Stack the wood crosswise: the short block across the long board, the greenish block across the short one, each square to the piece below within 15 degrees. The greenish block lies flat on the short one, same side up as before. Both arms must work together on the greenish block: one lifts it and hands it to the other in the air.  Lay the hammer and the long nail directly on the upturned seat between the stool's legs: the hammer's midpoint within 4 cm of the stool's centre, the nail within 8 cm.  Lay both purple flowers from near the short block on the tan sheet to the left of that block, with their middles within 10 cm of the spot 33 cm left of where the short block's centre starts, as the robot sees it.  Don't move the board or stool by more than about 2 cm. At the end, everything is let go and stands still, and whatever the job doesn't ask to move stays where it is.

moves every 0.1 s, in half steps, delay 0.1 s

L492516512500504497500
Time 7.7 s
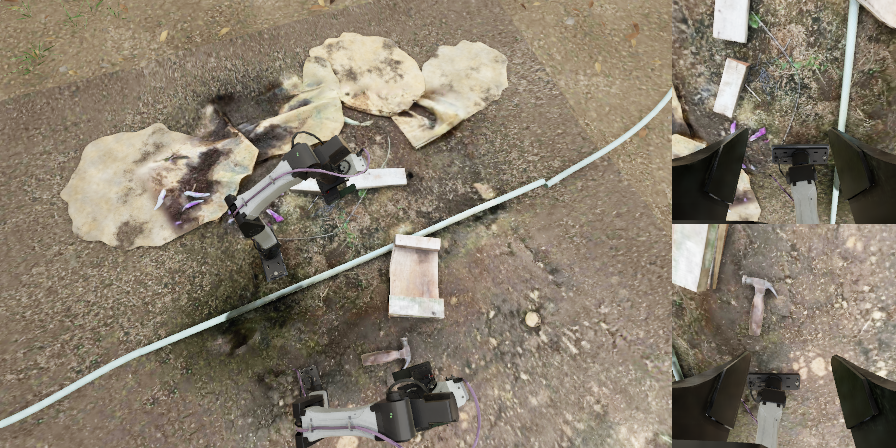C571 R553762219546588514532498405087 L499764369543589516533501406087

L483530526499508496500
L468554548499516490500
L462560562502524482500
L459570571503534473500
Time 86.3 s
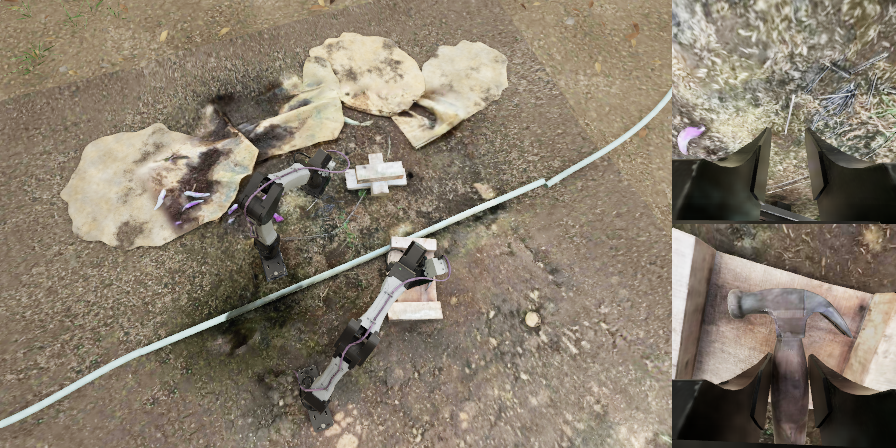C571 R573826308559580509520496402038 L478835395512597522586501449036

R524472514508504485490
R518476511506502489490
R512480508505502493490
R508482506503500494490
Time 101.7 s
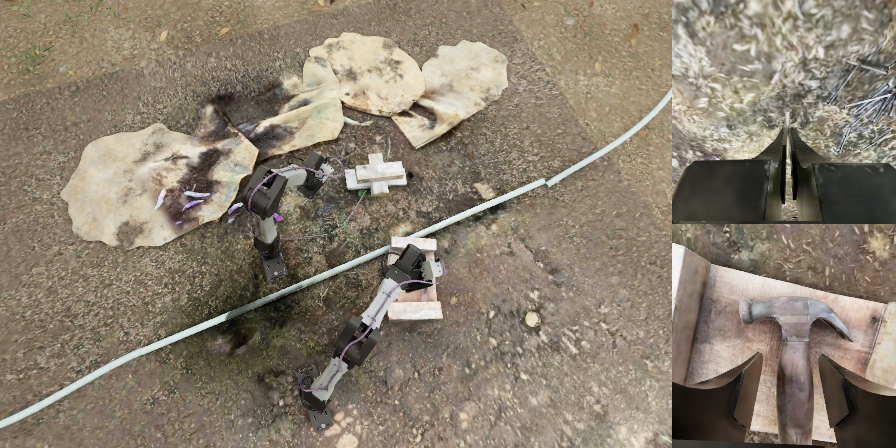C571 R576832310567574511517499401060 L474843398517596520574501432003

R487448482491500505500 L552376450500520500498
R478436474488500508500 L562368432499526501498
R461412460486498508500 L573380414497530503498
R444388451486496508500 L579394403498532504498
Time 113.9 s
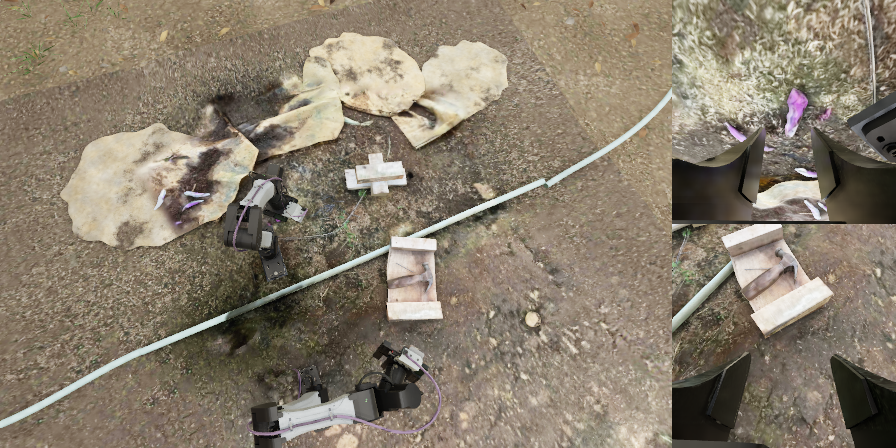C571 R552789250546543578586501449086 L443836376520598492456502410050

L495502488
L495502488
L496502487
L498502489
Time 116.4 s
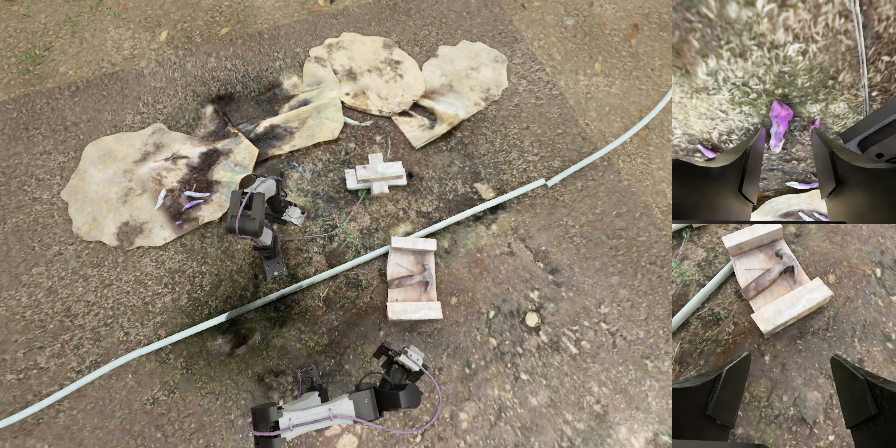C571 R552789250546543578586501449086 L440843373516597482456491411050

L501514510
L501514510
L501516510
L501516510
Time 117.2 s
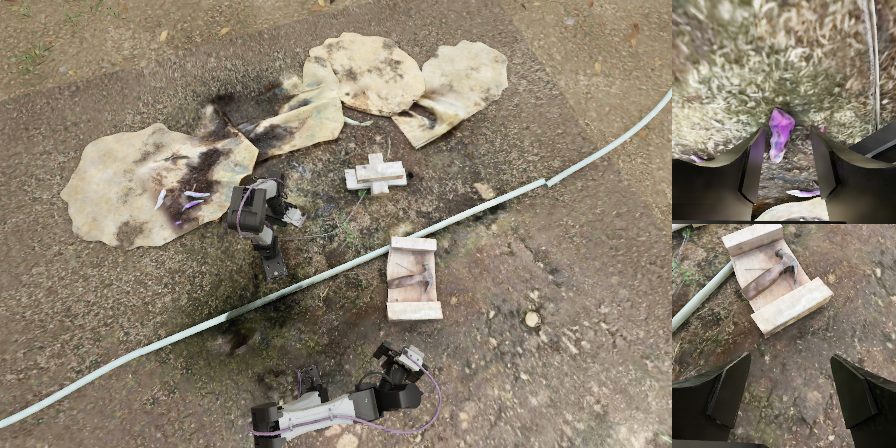C571 R552789250546543578586501449086 L440847373515597482455491411050

L501514510
L500500500500500500500
hold
L500498500
L500496500
L500494500
L501492499
L501492499
L501492499
L501498499
L501504499
L501508499
L501506499
L501506499
L501506499500500500460
L501506499500500500460
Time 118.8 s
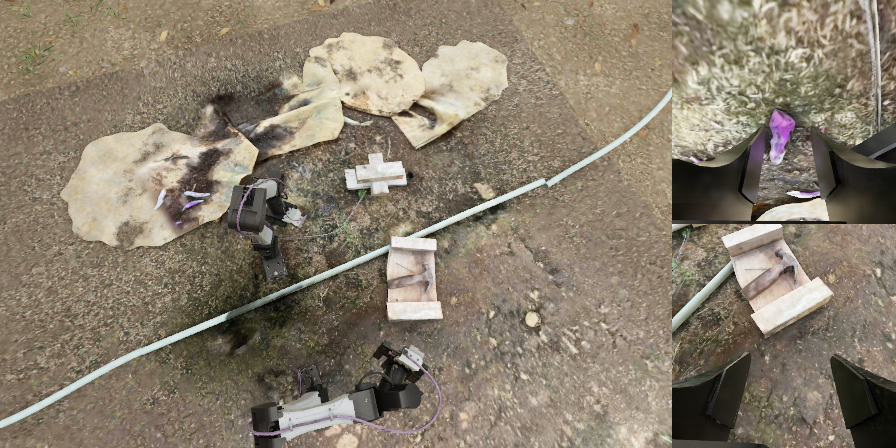C571 R552789250546543578586501449087 L440848373515597482455491411042

L501506501500500500465
L501504504501500499476
L501504504503500500476
L501504504503500500476
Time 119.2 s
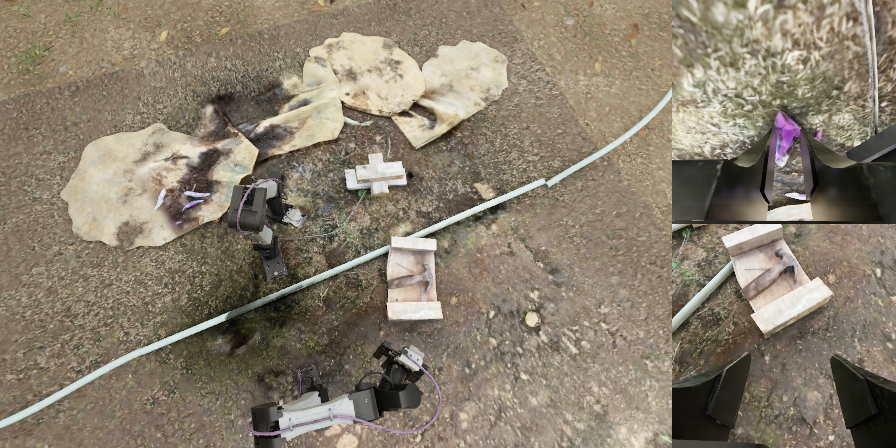C571 R552789250546543578586501449087 L440848372515597482455490411025

L501502504
L501502504
L501502504
L501502504
L500502506
L500502506
L500502506
L501502504
L501502504
L501502504
L501502504
L500502506
L500502506
L500502506
L501502504
L501502504
L500502506
L500484506
L500466506
L502444509501498499490
L502424511500496500490
L510408540497482494490
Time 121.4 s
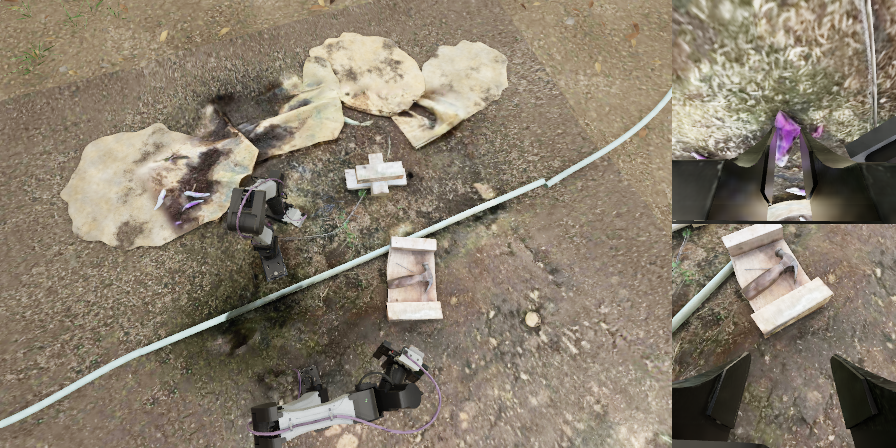C571 R552789250546543578586501449087 L440845374516597484456492411025

L516400559492466491490
L525404586489450485490
L531414596487438480490
L538440598485432475490
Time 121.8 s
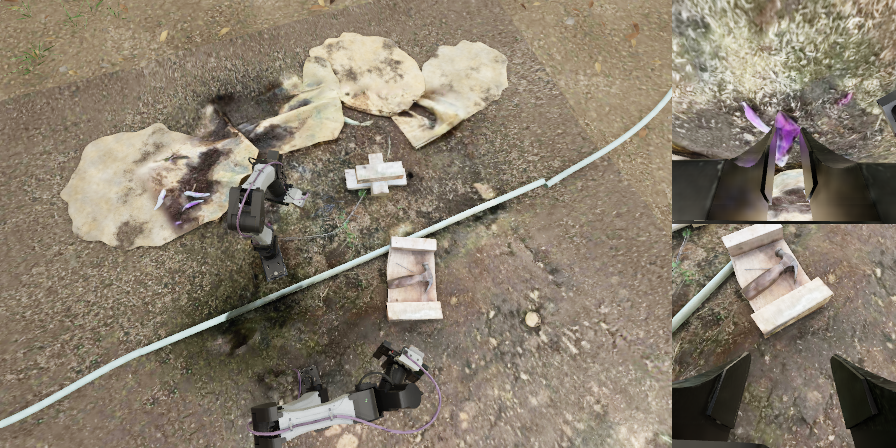C571 R552789250546543578586501449087 L442831389519598491469497405025

L541458601487428471490
L545474605490426471490
L545480614493426471490
L546482626500424470490
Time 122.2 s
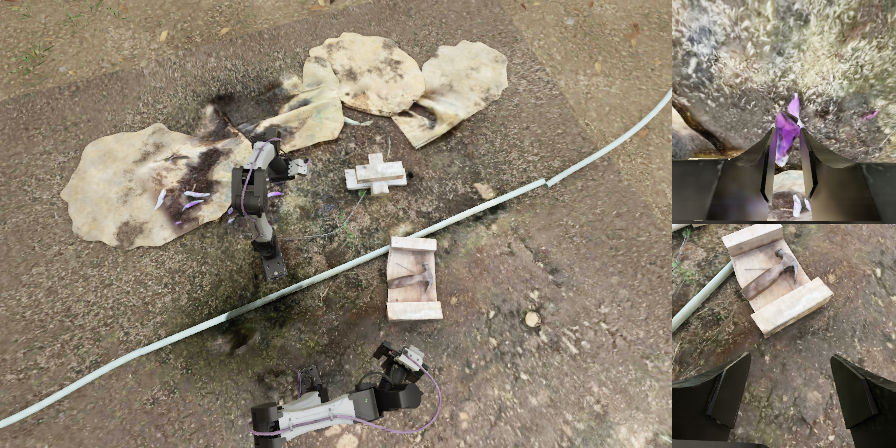C571 R552789250546543578586501449087 L446827407530595496503495400025

L548482641505424471490
L546480648511424471490
L546480653514424474490
L546478656517424474490
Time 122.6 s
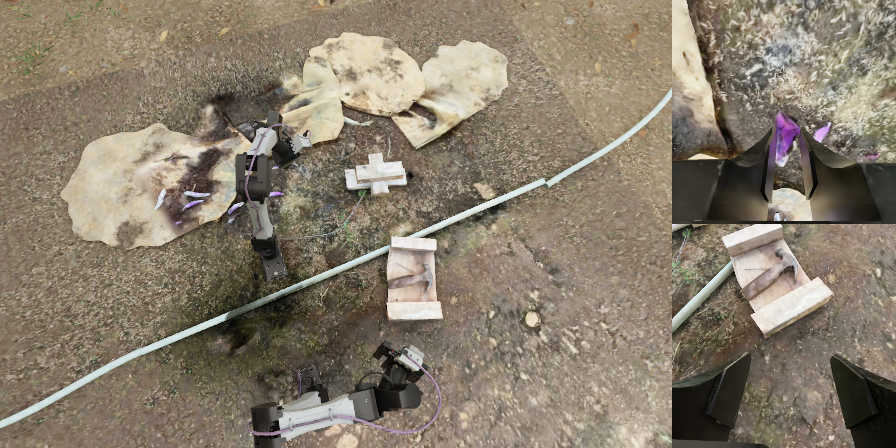C571 R552789250546543578586501449087 L451827427536593510538495408025

L547478660518426475490
L546478665522426477490
L546478667522426480490
L543478667523426484490
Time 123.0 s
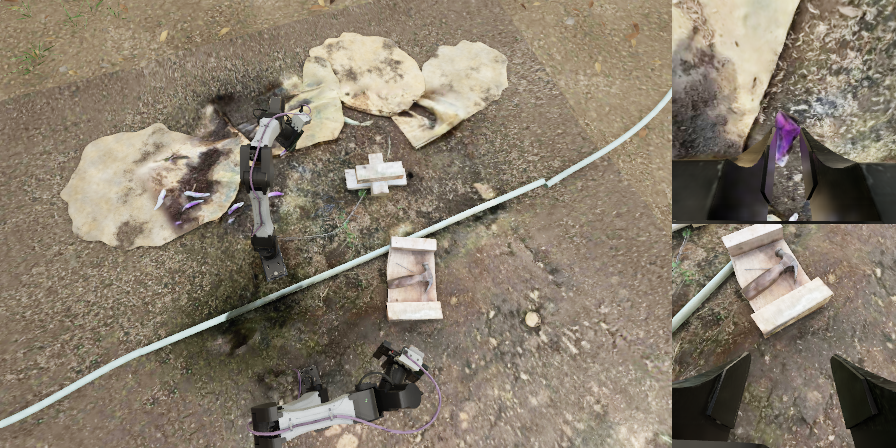C571 R552789250546543578586501449087 L456827448536589529569496427024

L537478670526424487490
L531478670527424491490
L529478667529424493490
L522502645526432495490
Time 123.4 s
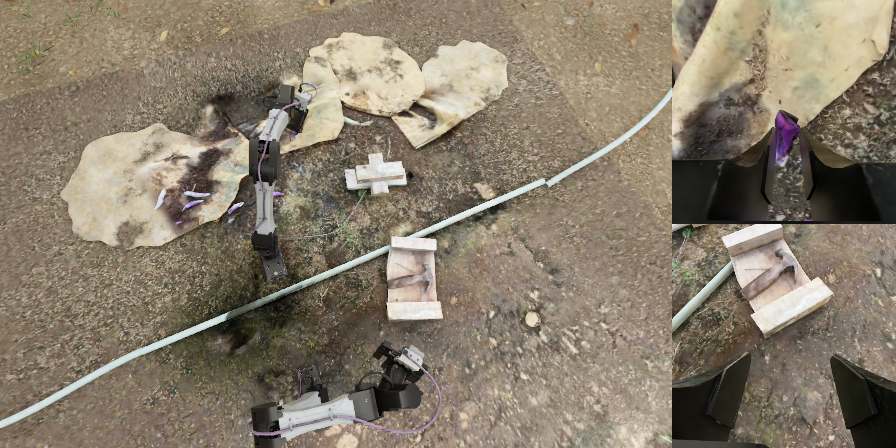C571 R552789250546543578586501449087 L462827471526584548589498455024

L515528620521442497490
L504554575514460498490
L498566548511476498490
L497554532513486499490
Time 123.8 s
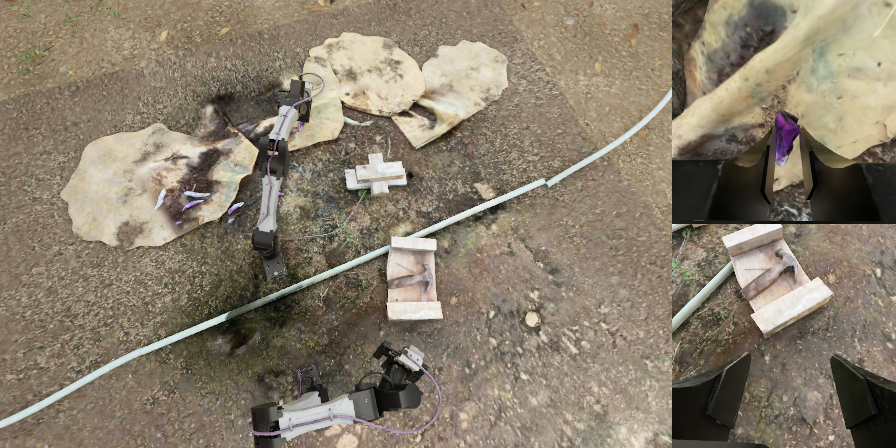C571 R552789250546543578586501449087 L465834485513581557598499478024

L500544533516492499490
L501536534516496499490
L503536533514498498490
L503524530513498499490
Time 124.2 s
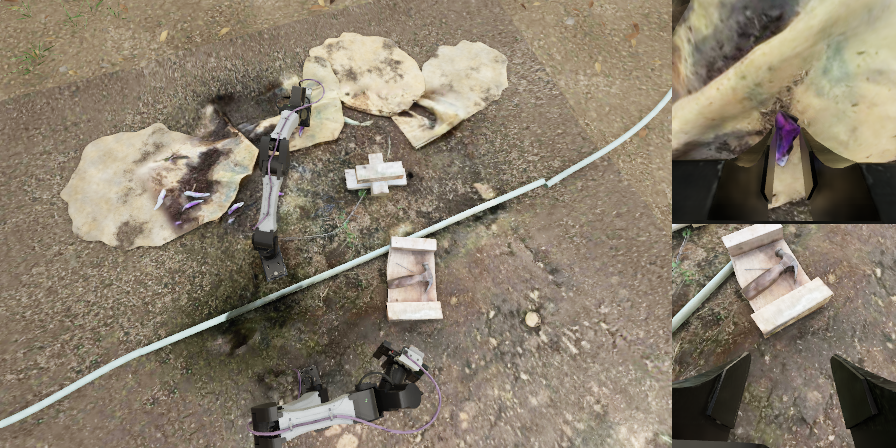C571 R552789250546543578586501449087 L464842486511581558598499482024

L504512528513498499490
L504510528513498499490
L503510527513498499490
L503510527513498499490
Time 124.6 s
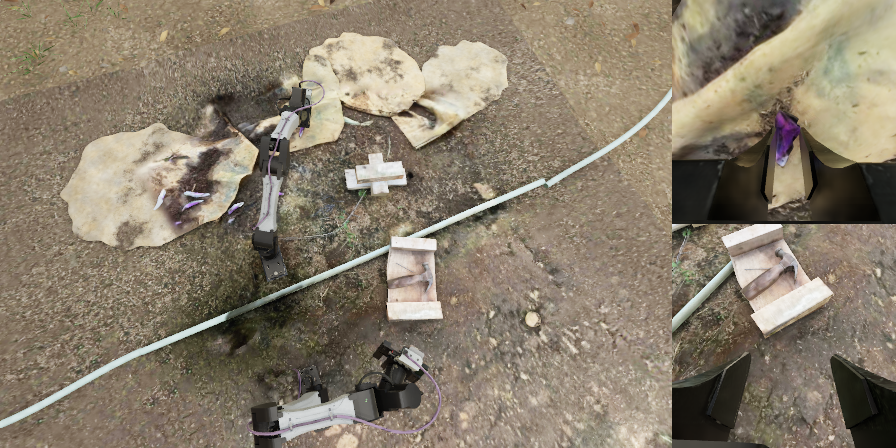C571 R552789250546543578586501449087 L464843486511581558598499482024

L503508527513498499490
L503508527513498499490
L503508527513498499490
L503508527513498499490
L503508527513498499518
L503508527513498499518
L503508527513498499516
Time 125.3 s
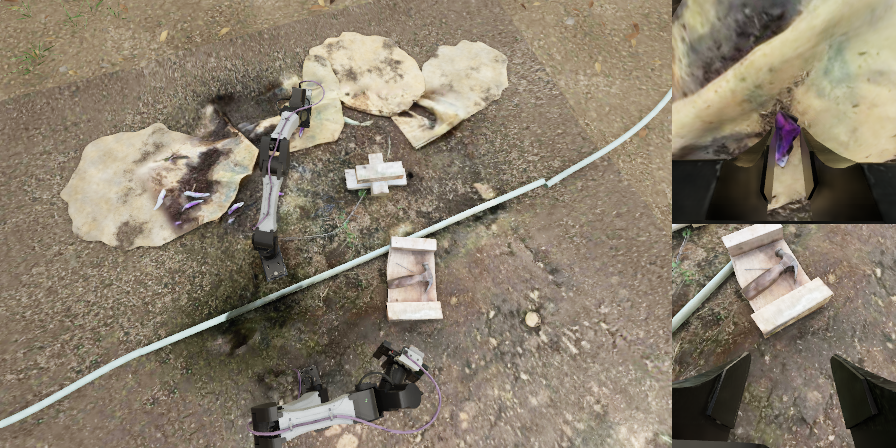C571 R552789250546543578586501449087 L464843486511580558598499482033

L502504526510498499500
L502502520508500500500
L502498514
L502494514
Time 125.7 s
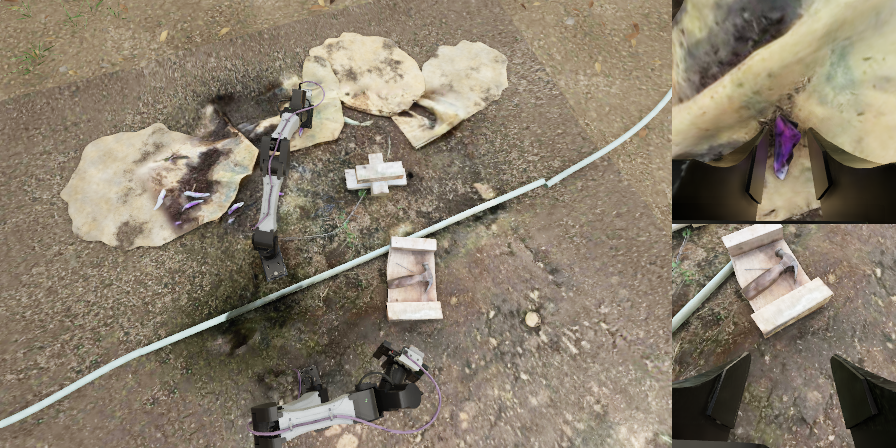C571 R552789250546543578586501449087 L464845487511579560599499483041

L501472510
L500452506
L494424481
L486396456
L474372415503510500500
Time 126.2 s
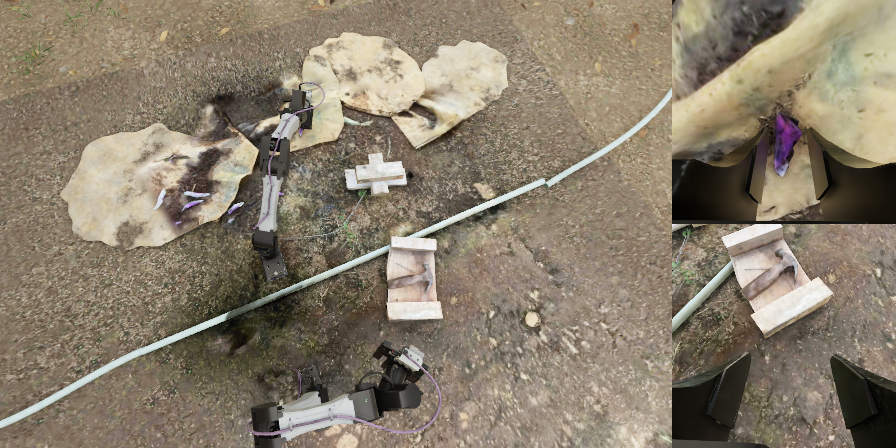C571 R552789250546543578586501449087 L464846485511580558599499483041

L467350400506520500500
L468360388501540501500
L461386384496556501500
L459422372487568504500
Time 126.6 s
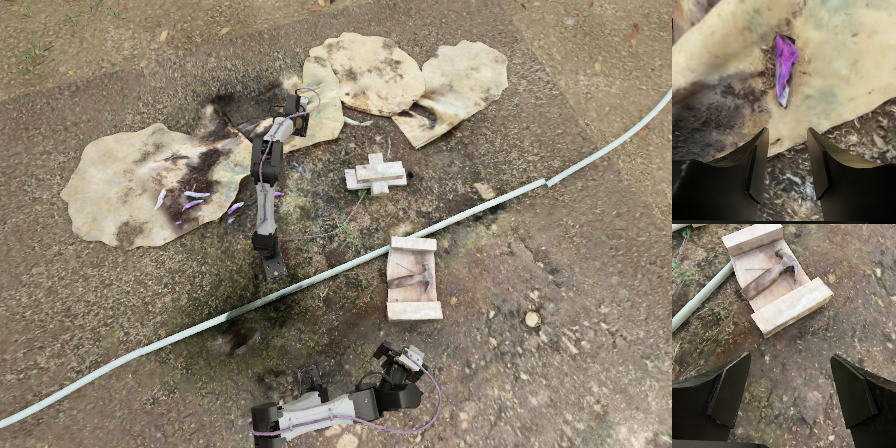C571 R552789250546543578586501449087 L459832467513583554597501475041

L461450354479576506500
L467456343476580509505
L471452342478582509505
L470446340480582510500
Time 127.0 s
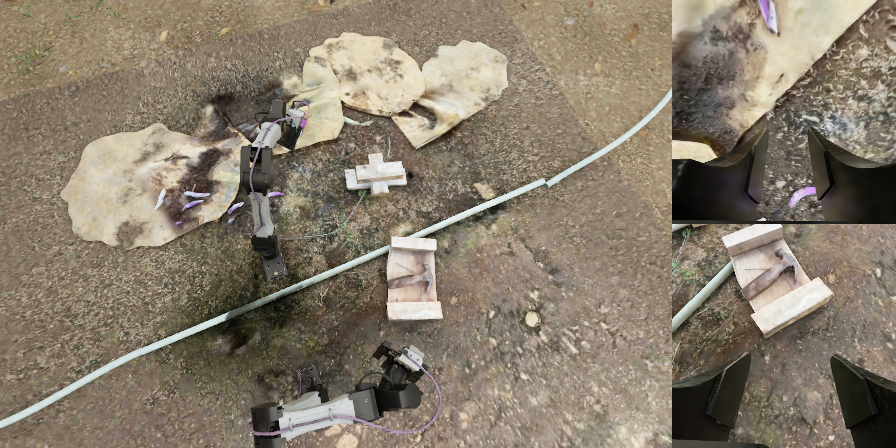C571 R552789250546543578586501449087 L450829447522590538585502447044

L467446340481582512500
L464450337482580513500
L463454333481580515500
L465476341484574515500
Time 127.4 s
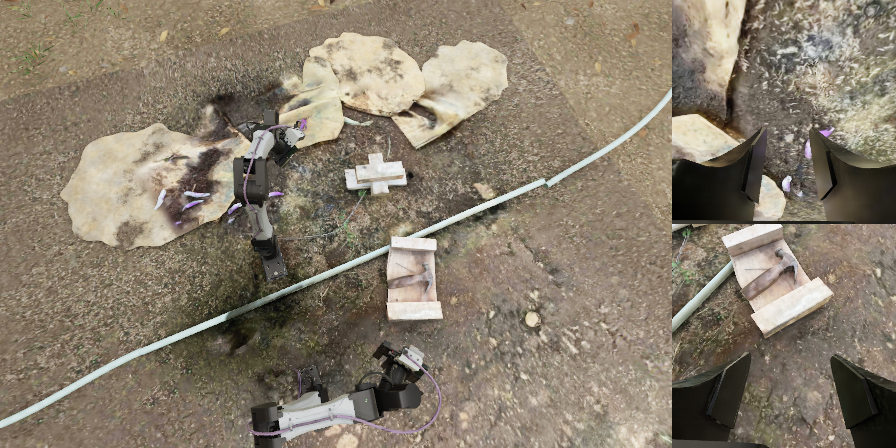C571 R552789250546543578586501449087 L444825425524595521561502421046

L466498354485570516500
L472530393490552512500
L477548431493536510500
L486552470498522504500
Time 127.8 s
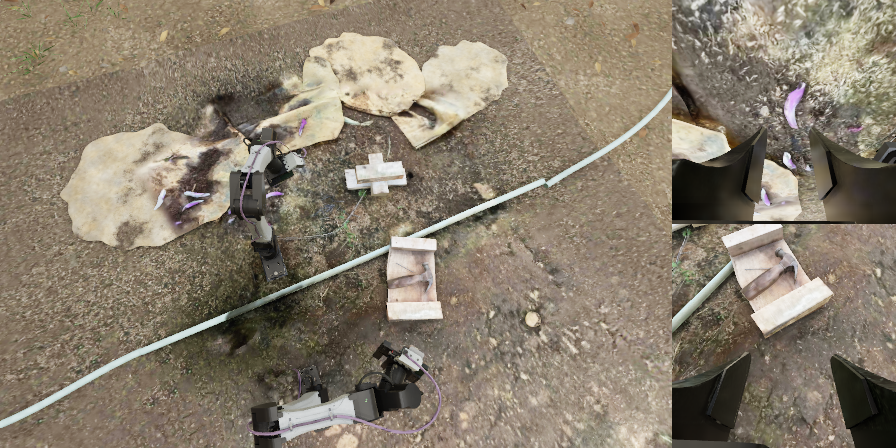C571 R552789250546543578586501449087 L440829404521598506535498406046

L490548495506514500500
L495528507507508499500
L496512504504506499500
L497496506
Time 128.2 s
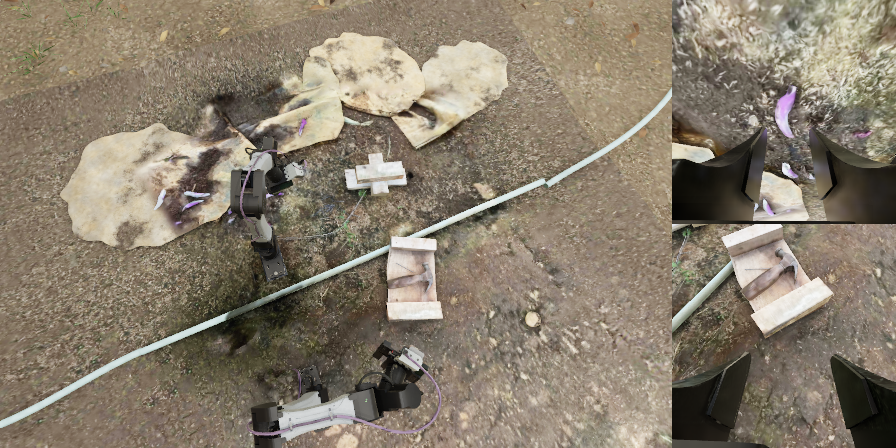C571 R552789250546543578586501449087 L438837402520598505530499405046

L497494500
L497494494
L498494491
L496494490
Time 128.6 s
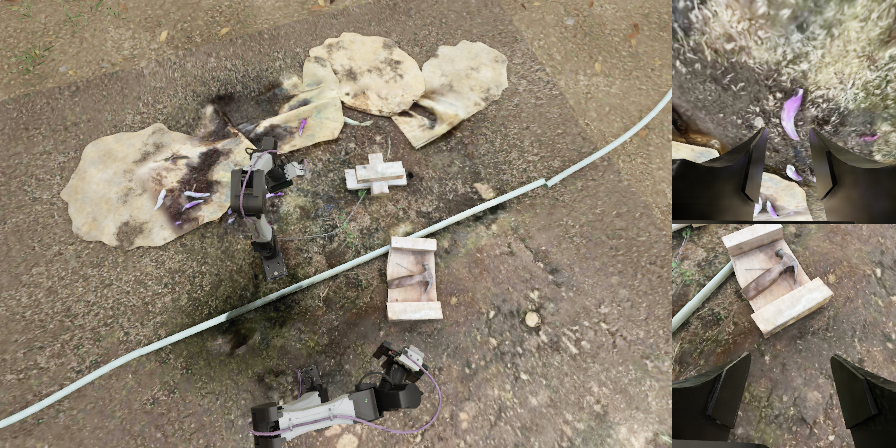C571 R552789250546543578586501449087 L439837403520598507529501404046

L498494489
L498494489
L498494489
L498494489
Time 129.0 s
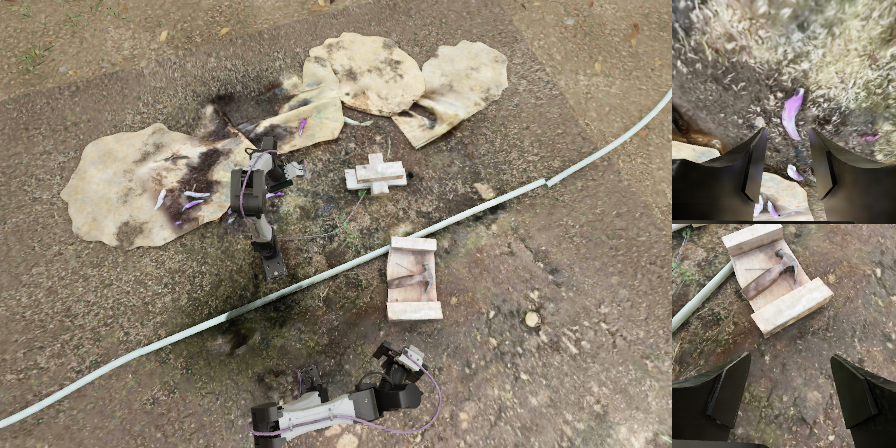C571 R552789250546543578586501449087 L438837404520598507529501404046

L498494489
L499494487
L500494489
L500494489
L500494489
L500494489
L500494489
L500494489
L500494489
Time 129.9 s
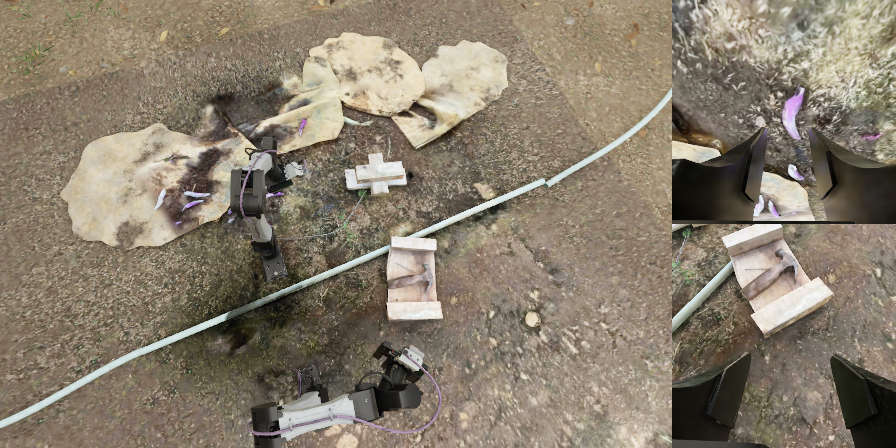C571 R552789250546543578586501449087 L438837403520598507528501404046

L500494492
L502494496
L503494500
L503494503
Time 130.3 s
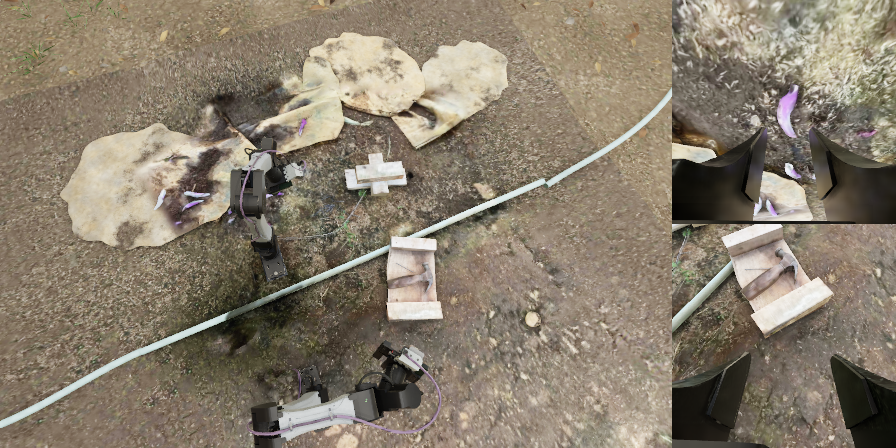C571 R552789250546543578586501449087 L438837402520598505528499404046

L503494503
L503494503
L503494503
L501500504
L500506506
L500512506
L500516506
L500522506
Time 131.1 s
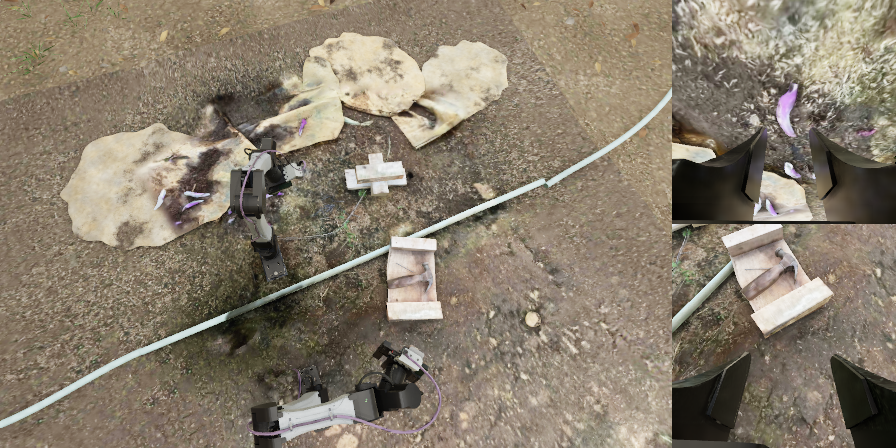C571 R552789250546543578586501449087 L437837402520598504528499404046

L498528507
L498532507501502499500
L498534507
L500532508
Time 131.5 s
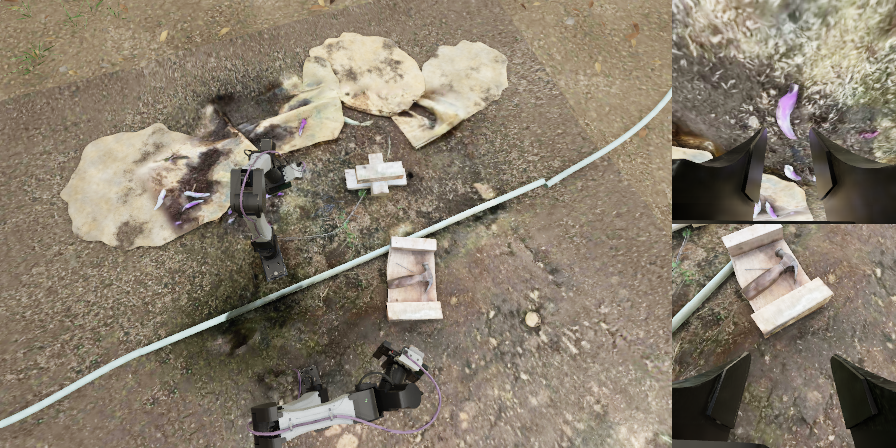C571 R552789250546543578586501449087 L437839401520598504528498404046

L500530508
L500530508
L501532507
L501532507
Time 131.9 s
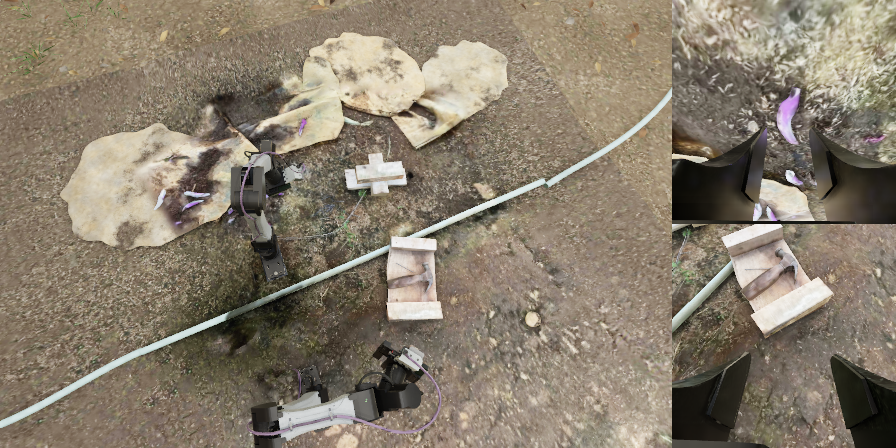C571 R552789250546543578586501449087 L436842402520598504527498404046

L502532509
L502532509
L504532507
L503532506
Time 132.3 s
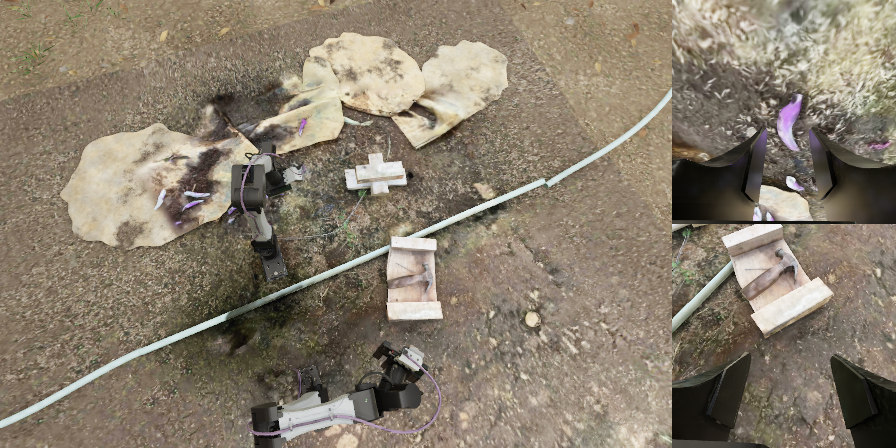C571 R552789250546543578586501449087 L436845402520598504527498404046

L503532506
L503532506
L503534506
L503532506
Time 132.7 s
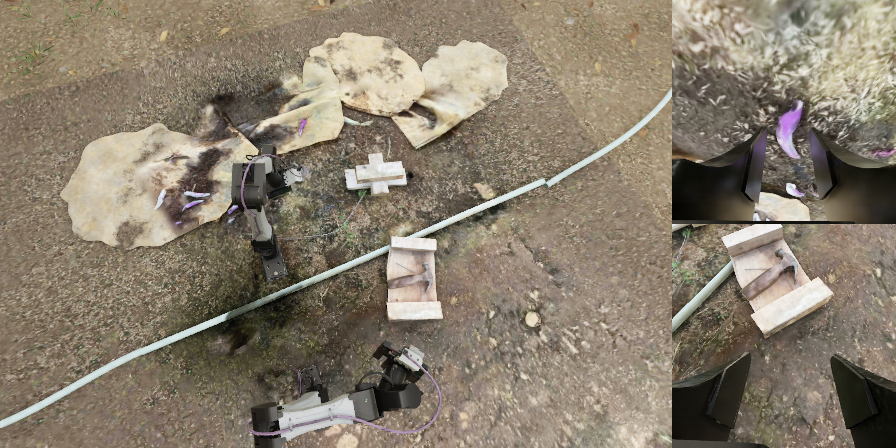C571 R552789250546543578586501449087 L436848402520598504527498404046

L503532506
L500500500500500500500
hold
L501500501
L500500503
L500506503
L500512503
L500516503
L500514503
L500514503
L500514503500500500460
L500514503500500500460
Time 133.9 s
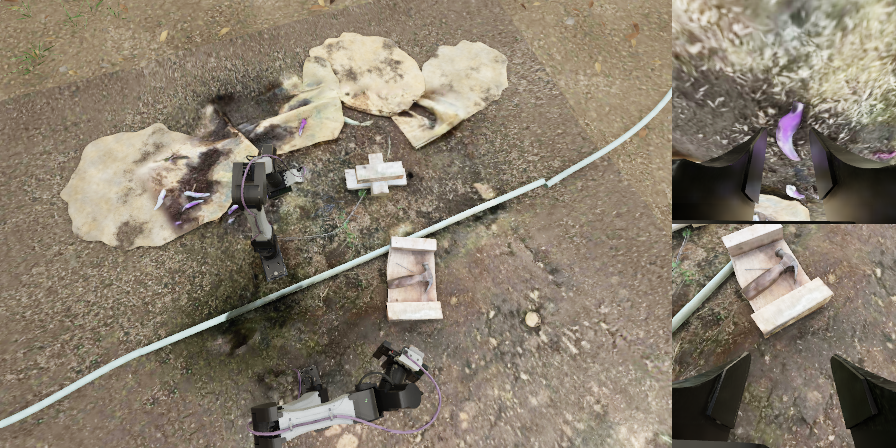C571 R552789250546543578586501449087 L436848402520598504527498404038

L500514503501500499471
L501514501500500500479
L501514501500500500480
L501514501500500500480
L501514501
L501514501
L501514501
L500514500
L500514500
L501514499
L501514499
L501514499
L501496499
L501476499
L501454504
L503432506501498499490
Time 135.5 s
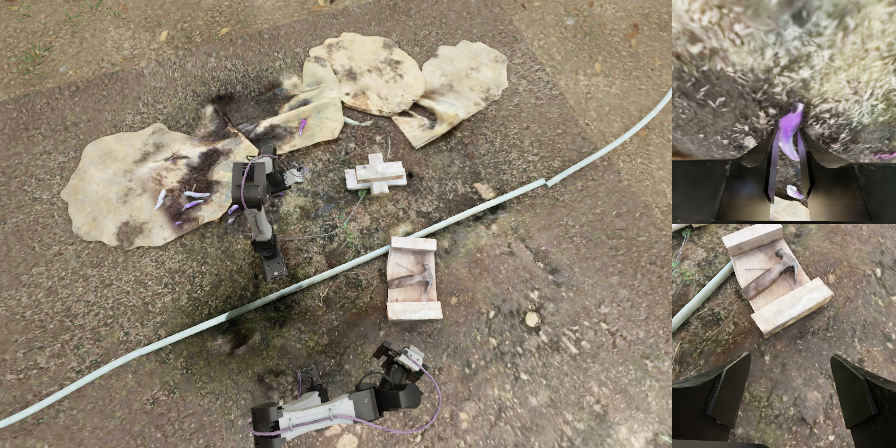C571 R552789250546543578586501449087 L436848401520598503527498404021

L507402537504486496490
L512380563507476493490
L520384601508458488490
L528400616506444483490
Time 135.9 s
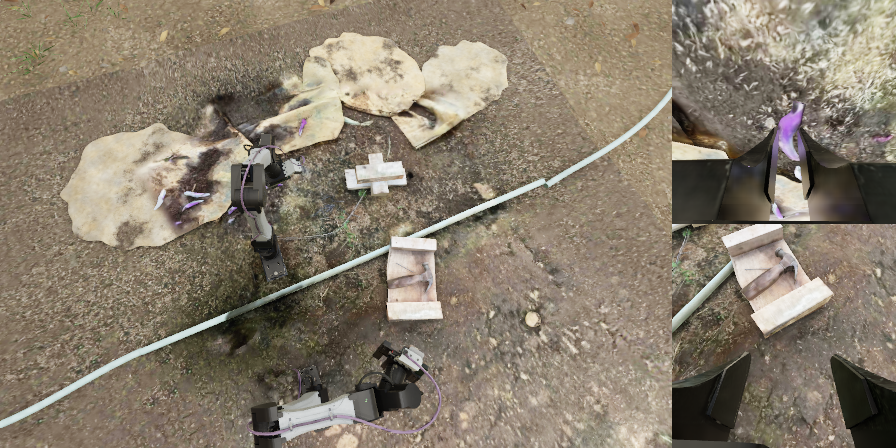C571 R552789250546543578586501449087 L436836410520598509532502405021

L537440626504434478490
L541476628501428475490
L545492635503426473490
L545490649510424475490
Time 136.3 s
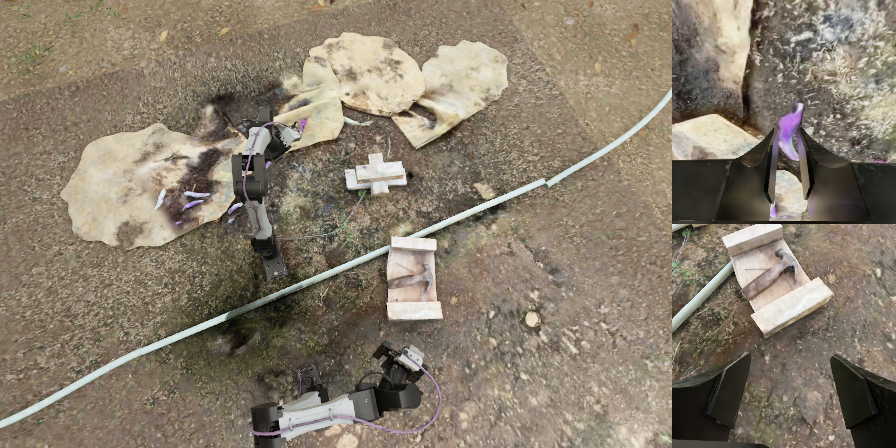C571 R552789250546543578586501449087 L439826433522595522559505419021

L549484662517424477490
L550482669519422480490
L545482676523422484490
L538484677526420490490
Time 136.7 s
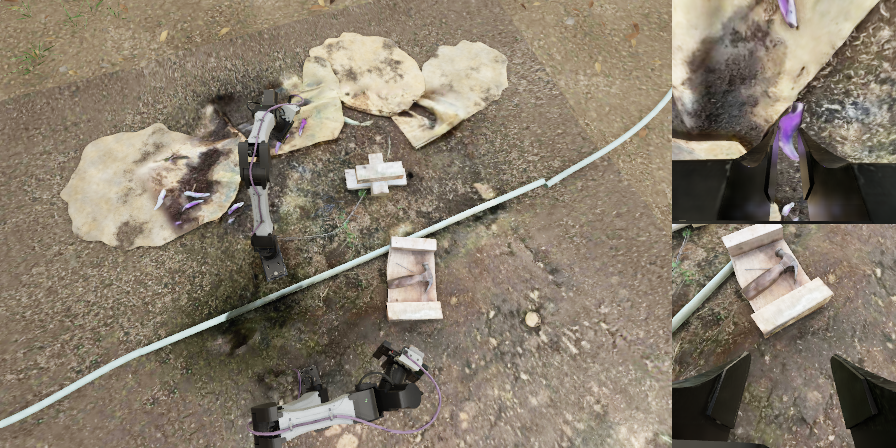C571 R552789250546543578586501449087 L445826457521592534583501444021

L529508653523428492490
L522532624519436494490
L513562570510454496490
L504576537504470499490
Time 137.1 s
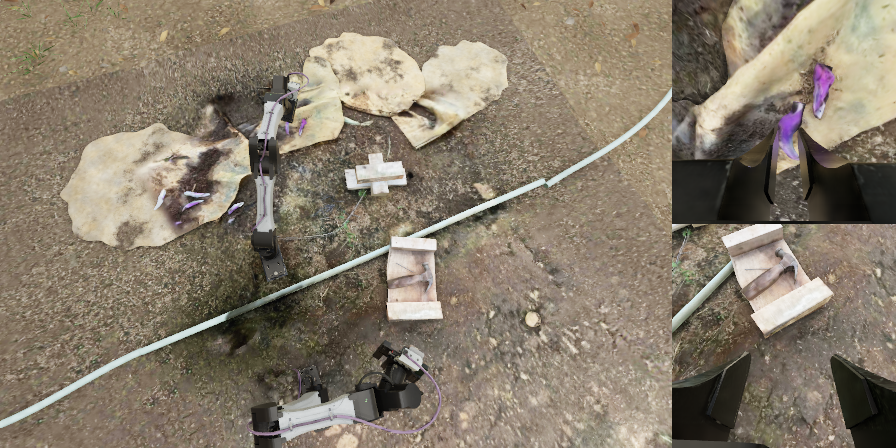C571 R552789250546543578586501449087 L450829481512586549596502472021

L501566521506482500490
L503554527511488500490
L504548528513492502490
L506542530513492502490
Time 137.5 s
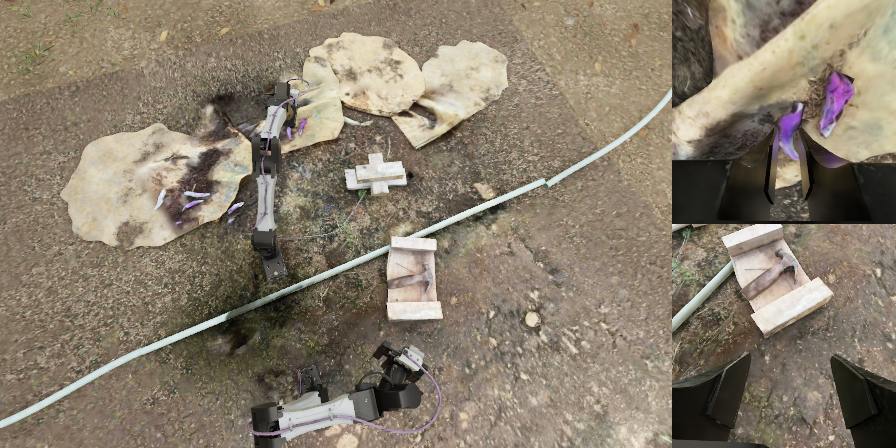C571 R552789250546543578586501449087 L449840481508588547598501480021

L506528530513494502490
L506516527511494500490
L507510526511496500490
L507510526511496500490
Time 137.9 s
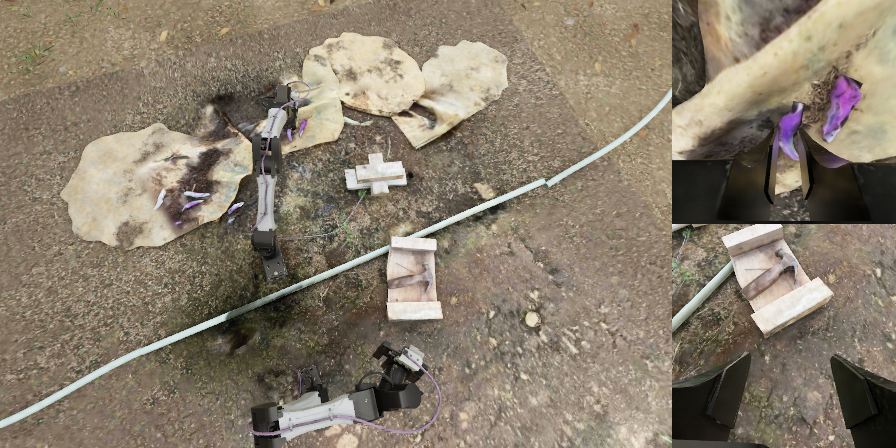C571 R552789250546543578586501449087 L449843481508588547598501481021

L507508526511494500490
L507508526511494500490
L507510526511496500490
L507510526511496500490
L507508526511496500490
L507508526511496500490
L507508526511496500490
L507510526511496500490
L507510526511496500490
L506508524511496500490
L507508526511496500490
L507508526511496500490
L507508526511496500518
L507508526511496500518
L506508524511496500516
L507506513507498502500
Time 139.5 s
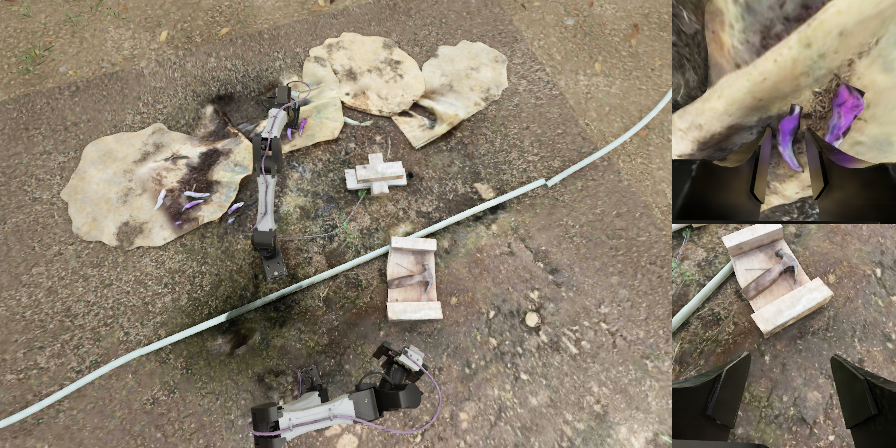C571 R552789250546543578586501449087 L450844483507587549598502482037

L502500511506498500500
L498496510
L498496510
L497476506
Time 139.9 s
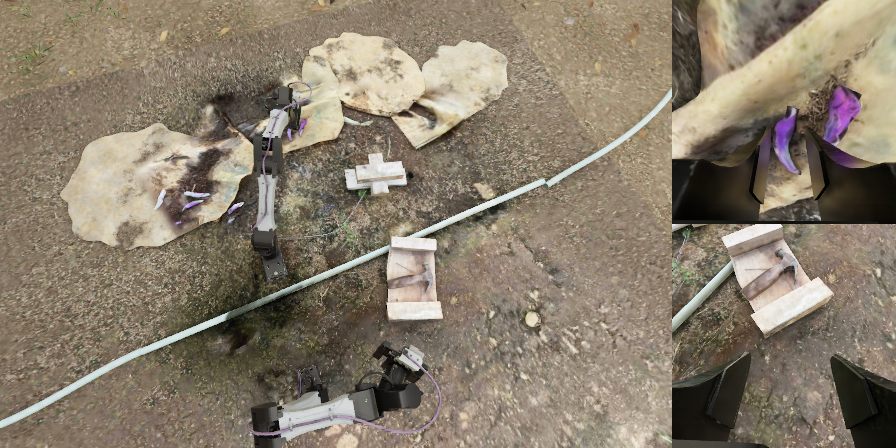C571 R552789250546543578586501449087 L450845483507586550598502482037

L497456503
L495422491
L492390480
L489348453507500499517
L484308430511500498517
L484292417517500495531
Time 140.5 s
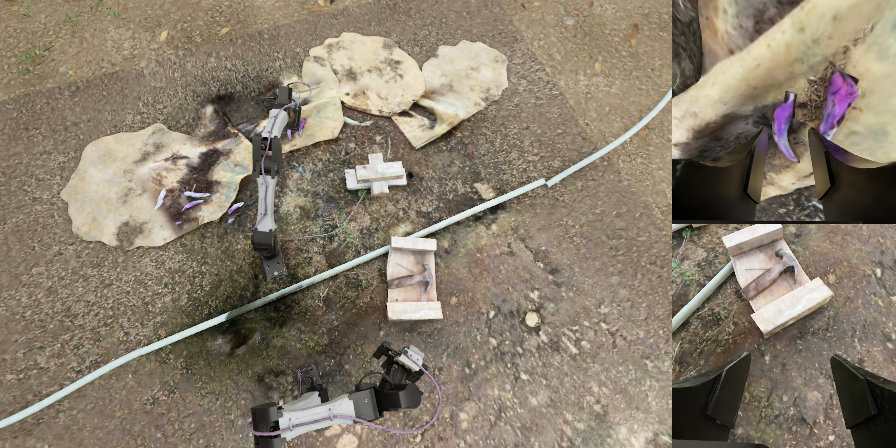C571 R552789250546543578586501449087 L450840478507587548598502482049

L485296419521500494521
L485336427519500494525
L483374437513500493513
L486418458509502495508
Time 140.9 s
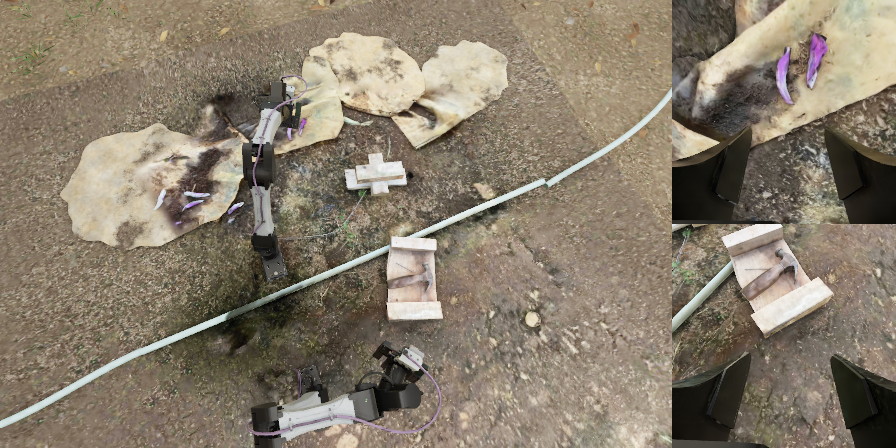C571 R552789250546543578586501449087 L448816467507583555599503483083

L491444473506502495500
L497454481503502494500
L499452487505504493500
L499450487506504495500
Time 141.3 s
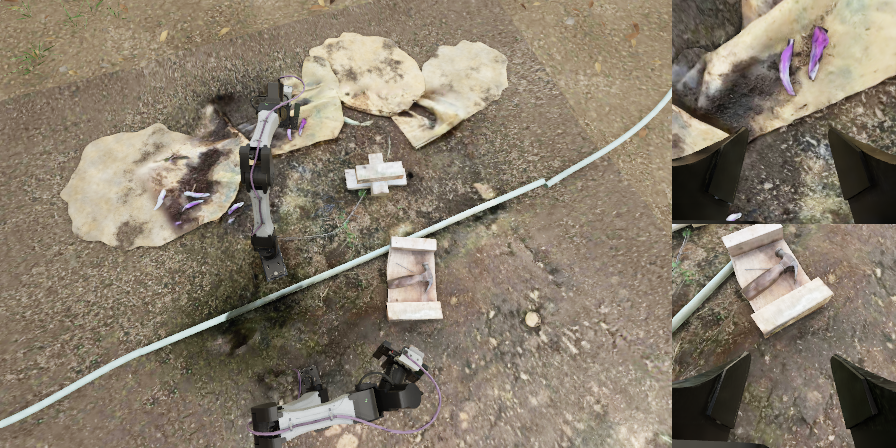C571 R552789250546543578586501449087 L447813464507583555599503484087

L499450487506504495500
L499450487506502495500
L499450487506502495500
L499450487506502495500
L499450487506504495500
L499450487506504495500
L498452489506502495500
L500458489504502496500
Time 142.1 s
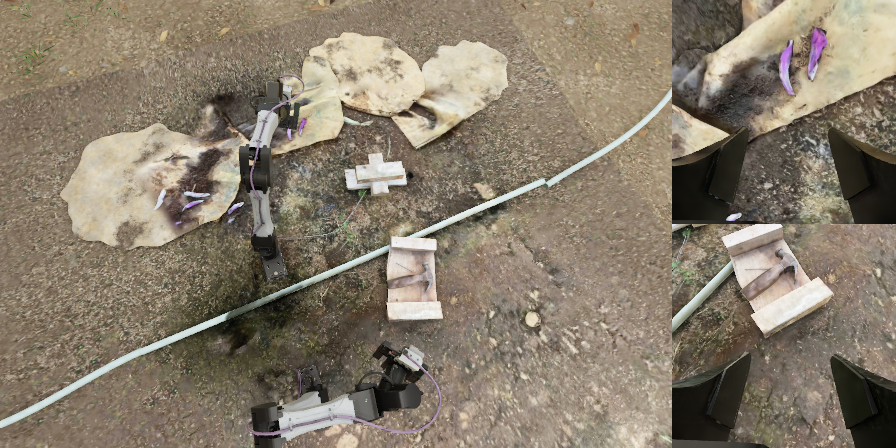C571 R552789250546543578586501449087 L447812464507583556599502484087

L500460489504502496500
L500460489504502496500
L500460489504502496500
L500460489504502496500
L500460489504502496500
L499464490
